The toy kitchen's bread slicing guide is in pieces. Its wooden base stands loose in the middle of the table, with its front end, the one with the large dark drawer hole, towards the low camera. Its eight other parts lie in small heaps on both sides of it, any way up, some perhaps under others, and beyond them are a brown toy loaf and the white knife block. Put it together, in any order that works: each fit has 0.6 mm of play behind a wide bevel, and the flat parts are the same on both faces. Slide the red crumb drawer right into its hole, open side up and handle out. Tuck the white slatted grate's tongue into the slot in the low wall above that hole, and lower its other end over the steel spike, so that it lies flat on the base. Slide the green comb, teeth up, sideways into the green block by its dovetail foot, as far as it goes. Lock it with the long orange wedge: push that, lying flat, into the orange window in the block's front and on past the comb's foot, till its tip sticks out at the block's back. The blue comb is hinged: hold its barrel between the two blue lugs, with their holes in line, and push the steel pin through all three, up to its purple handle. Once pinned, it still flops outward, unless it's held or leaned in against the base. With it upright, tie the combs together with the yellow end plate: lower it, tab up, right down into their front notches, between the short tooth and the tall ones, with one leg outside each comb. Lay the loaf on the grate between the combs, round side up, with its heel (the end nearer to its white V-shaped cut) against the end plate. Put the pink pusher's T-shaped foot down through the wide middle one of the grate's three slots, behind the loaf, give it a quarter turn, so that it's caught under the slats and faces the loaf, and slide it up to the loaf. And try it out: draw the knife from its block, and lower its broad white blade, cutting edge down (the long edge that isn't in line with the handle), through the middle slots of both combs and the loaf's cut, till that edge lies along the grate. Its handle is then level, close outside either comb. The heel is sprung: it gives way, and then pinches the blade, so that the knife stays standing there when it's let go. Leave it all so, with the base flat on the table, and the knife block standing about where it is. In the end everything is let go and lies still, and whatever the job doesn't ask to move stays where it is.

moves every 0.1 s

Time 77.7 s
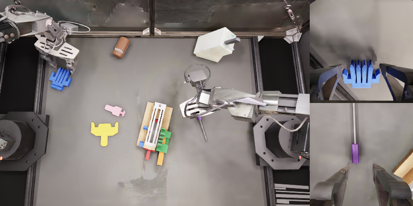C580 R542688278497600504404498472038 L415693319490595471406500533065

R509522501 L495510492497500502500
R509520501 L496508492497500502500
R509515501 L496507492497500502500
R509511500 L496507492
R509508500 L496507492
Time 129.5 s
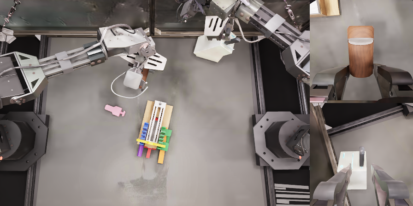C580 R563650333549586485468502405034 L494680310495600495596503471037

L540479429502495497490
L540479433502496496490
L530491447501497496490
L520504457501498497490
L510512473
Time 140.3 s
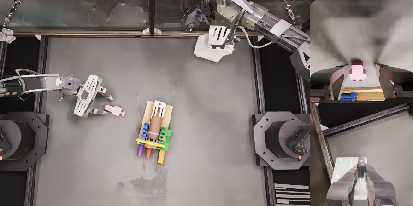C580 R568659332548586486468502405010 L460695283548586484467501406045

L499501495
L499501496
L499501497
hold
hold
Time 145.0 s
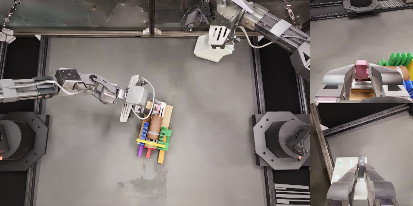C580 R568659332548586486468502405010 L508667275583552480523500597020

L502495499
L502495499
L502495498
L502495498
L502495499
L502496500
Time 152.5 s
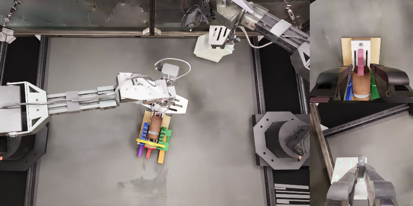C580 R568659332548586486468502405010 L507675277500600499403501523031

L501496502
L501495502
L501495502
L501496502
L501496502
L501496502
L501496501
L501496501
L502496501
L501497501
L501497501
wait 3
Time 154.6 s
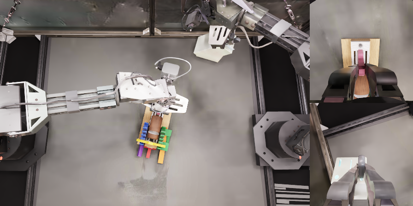C580 R568659332548586486468502405009 L508675277501600500403501523009

L500500500500500500492
L500500500500500500492
L500500500500500500492
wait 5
L500499500
L500499500500514500492
L500499500500527500492
L500500499500538500492
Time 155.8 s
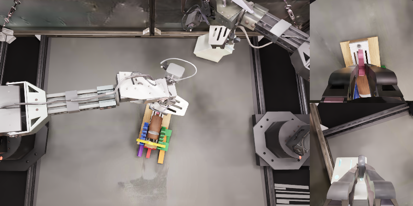C580 R568659332548586486468502405009 L508674277502600500410502543009

L500500499500543500492
L500502498500545501492
L500503498500545501492
L500504497500546501492
L500506495500546502492
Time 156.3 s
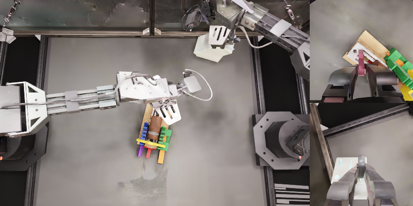C580 R568659332548586486468502405009 L508673278502600500461501592009

L500506495500546502492
L501506495500546502492
L500507492500538502492
L499507490500530502492
L498507485500517501492
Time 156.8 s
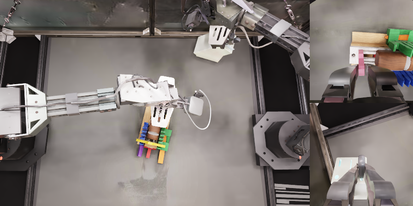C580 R568659332548586486468502405009 L507672277501600501518499598009

L496507482499507501492
L495506479499503501492
L495503478
L495504475499502502492
L495504472498502502492
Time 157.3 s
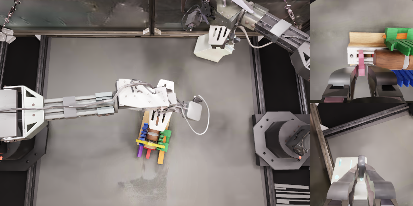C580 R568659332548586486468502405009 L507673275502600502520498598009

L495504473498503502492
L496504478498503501492
L496502487
L497502491
L497503491
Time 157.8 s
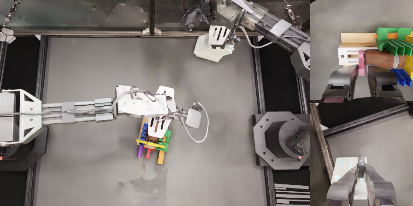C580 R568659332548586486468502405009 L506673271501600501522499598009

L498503491
L498503491
L498503493
L499501496
L499501498
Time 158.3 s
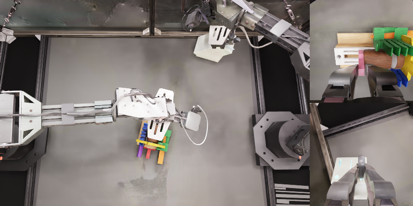C580 R568659332548586486468502405009 L506674269501600500523500597009

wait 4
L500500499
L500501498
L499501496
L499501496
L499500497
L499500498
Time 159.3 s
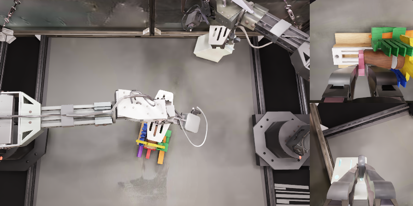C580 R568659332548586486468502405009 L505674267501600500523500597009

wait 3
L499500498
L500500498
L500500498
hold
R501496500 L500500499500500500518
R502493501 L500501500500500500518
R505485502 L500501500500500500514
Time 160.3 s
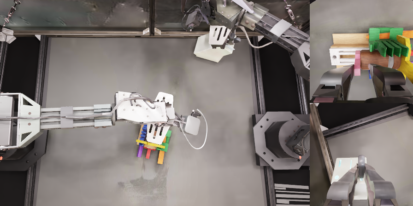C580 R569658331549586485468502405009 L505674266501600500523500597025

R507477504 L499501505
R510470503 L500496506
R513468501 L499492506
R514468499 L494479504
R515468499 L489466503500499501500
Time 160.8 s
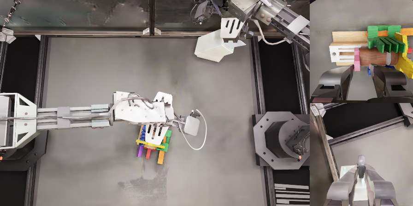C580 R574647331549586485468502405009 L503671266500600500523500597026

R516466498 L463467498499500503500
R517464497 L441475494499500505500
R515457488504498502492 L425484490498501505500
R513450479507496503492 L420490488498502505500
R490472463513491507492 L419494487499502503500
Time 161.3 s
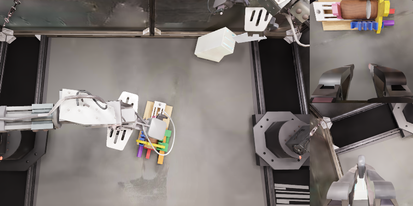C580 R581630326546588492469507405009 L475660262494600498524504597026

R468500449517487509492 L419496487499502502500
R450519443518484514492 L421497488499503499500
R447525443517485518492 L423498488499503496500
R448526445514487521492 L434499490499503493500
R449526445512489523492 L443501491499503492500
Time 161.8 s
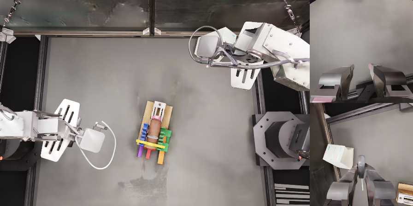C580 R561635302520595523483527405009 L442655255504600497528502596026

R448527444508491524492 L458504494499502493500
R447527443504492524492 L468505495499502495500
R447528443500494524492 L481506498500501497500
R447528442498495523492 L489507499
R448527442495498522492 L496507500
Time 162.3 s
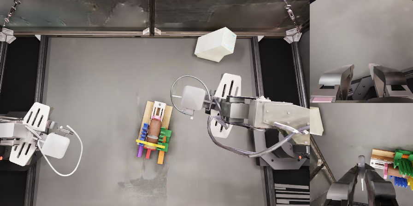C580 R538645277480594527480523405009 L431654253515599495530500595026

R447526441492499522492 L498508501500501503500
R451527446491500518492 L500507501500500503500
R455528450490501515492 L501507501500500504500
R465528460491501511492 L501508501500500504500
R472527467492501508492 L501507502500500504500
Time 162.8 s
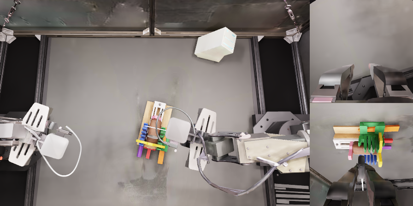C580 R519653255455588514474503403009 L431654253514599495531500595026

R484525481495501503492 L500506501500500503500
R492523490 L500504502
R497518496 L500502501
R499514497 L500501501
R500511497
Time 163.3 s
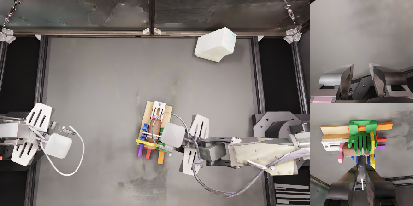C580 R516657252453587512473499404009 L431655253512599495531501595026

R500509497
R499509497
R499510497
R499507498
R500504499
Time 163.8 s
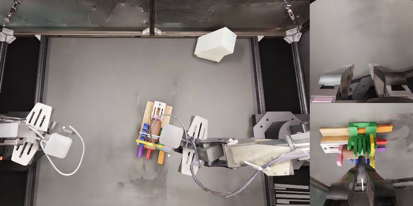C580 R516659252454588512474499404009 L431655253512599495531501595026

R500502499
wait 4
R500502501
R500503501
R500506501
R501509501499501500492
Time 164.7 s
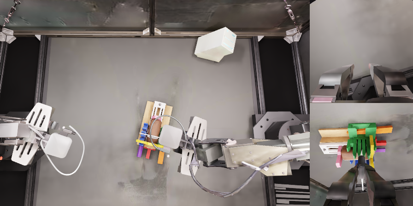C580 R516660251454588512474499403009 L431655253512599495531501595026

R501511501
R501512502
R501512503
R500512503
R501513503
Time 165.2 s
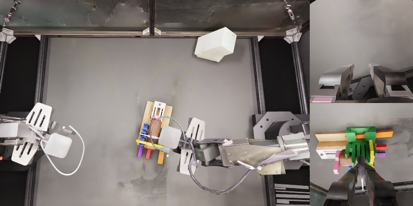C580 R516665251454588511474498403009 L431655253512599495530501595026

R501515503
R501515502
R501515503
R501513502500500498492
R502512502499500496492
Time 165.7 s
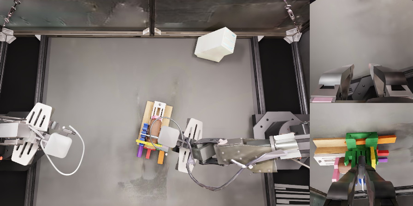C580 R516671251455589511474499403010 L431655253512599495530501595026

R501511501499500496492
R500510502499501495492
R499509502499501495492
R498507502499501496492
R497505501499500497492
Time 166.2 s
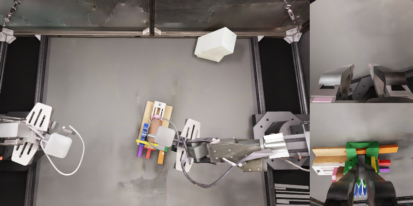C580 R517677251462592510474500403010 L431655253512599495530501595026

R497505501499500497492
R496502502
R496501502499501499492
R497500502
R497500502
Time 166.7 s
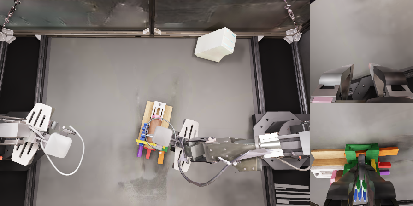C580 R517678251464593509474499404010 L431655253512599495530501595026

R497499502
R498499502
R497499502
R497499502
R497499502
R497498502
R497498502
R498499502
R498499502
R498499502
R498499502
R498498501
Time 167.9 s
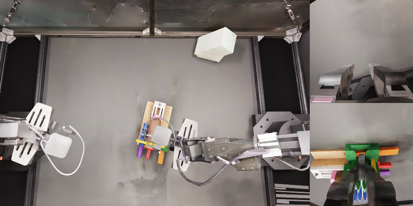C580 R516678251465593509473499404010 L431655253512599495530501595026

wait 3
R500499500499500498492
R500499500498500495492
R500499500498500493492
R502501499497500490492
R502501499498500492492
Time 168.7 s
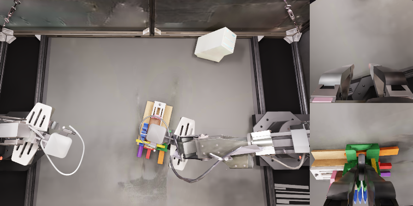C580 R516678251472596507474499404010 L431655253512599495530501595026

R502502499498500494492
R502501499499500496492
R502502499
R503502499
R502501500
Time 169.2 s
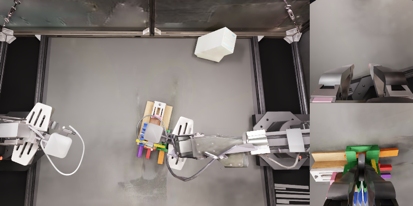C580 R516678251476597506473499404010 L431655253512599495530501595026

R502501500
R502501499
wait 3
R501501500500500498492
R501502499499500497492
R500502499499500496492
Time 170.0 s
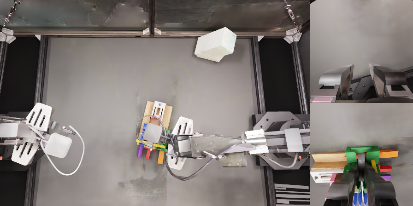C580 R517678251478598505473499404010 L431655253512599495530501595026

R500502499499500497492
hold
hold
hold
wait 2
R499499500499500498492
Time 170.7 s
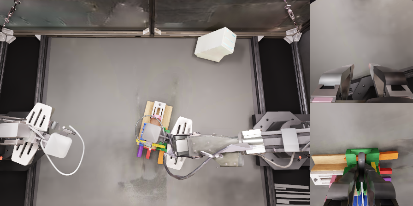C580 R517678251481598504473499404010 L431655253512599495530501595026

R499499500499500496492
R499498500499500495492
R500498501498500493492
R500499501498500494492
R500499500499500496492
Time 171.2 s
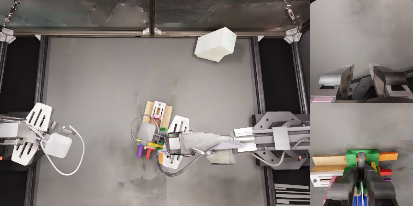C580 R517678251489599502473499404010 L431655253512599495530501595026

hold
hold
hold
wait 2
R500500500500500500517
R500501501500500500517
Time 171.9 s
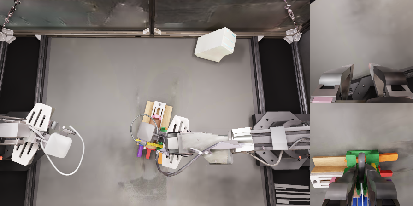C580 R517678251491600502473500404018 L431655253512599495530501595026

R500500500500500501513
hold
R500496500
R501492500
R504479500
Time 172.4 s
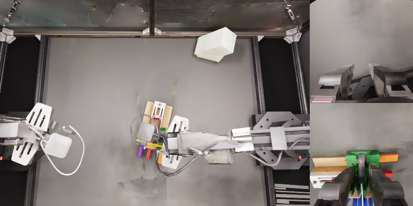C580 R517678251491600502473500404025 L431655253512599495530501595026

R507467500
R527459500500500500500
R548458500
R561467500
R563476499
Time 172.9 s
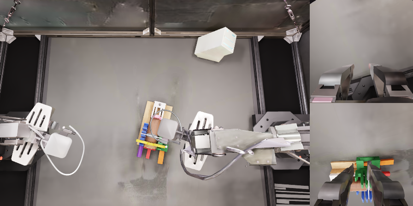C580 R533663252491600502473500404025 L431655253512599495530501595026

R554484498
R546489498
R531494498500499500500
R522497498
R512500498
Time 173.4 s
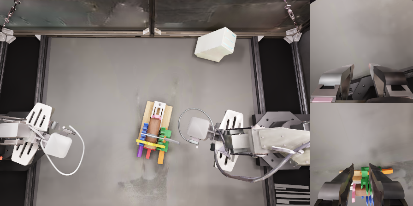C580 R548657252489599502473499404025 L431655253512599495530501595026

R507502498
R505504498
R504504499
R504503499
R502502499
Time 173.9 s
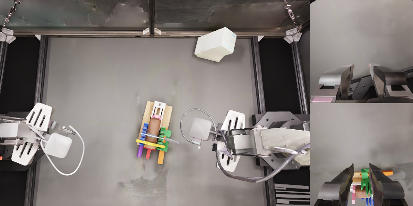C580 R549658252490599502474499403025 L431655253512599495530501595026

hold
hold
hold
hold
hold
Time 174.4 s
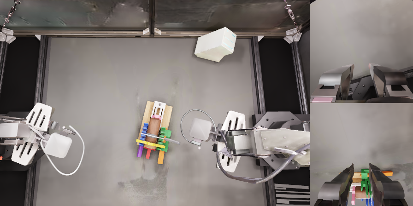C580 R549658252490600502474500403025 L431655253512599495530501595026

hold
hold
hold
hold
hold
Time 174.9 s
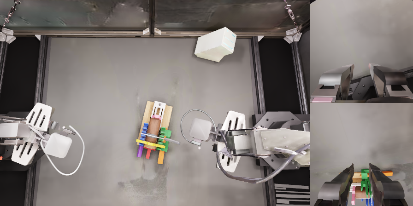C580 R549658252490600502474500403025 L431655253512599495530501595026

hold
hold
hold
hold
hold
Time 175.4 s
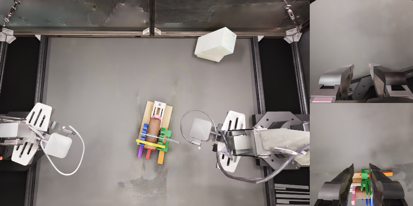C580 R549658252490600502474500403025 L431655253512599495530501595026

done
